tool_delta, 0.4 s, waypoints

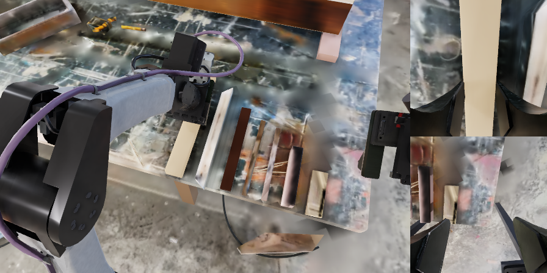R 293 468 181, 8 84 54, 99 1 -15, 85. L -55 600 367, 14 87 47, 96 0 -28, 39. Camera 624, -4 89 46, 100 4 0

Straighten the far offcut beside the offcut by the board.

R500500500500500500501 L504502495500501500522
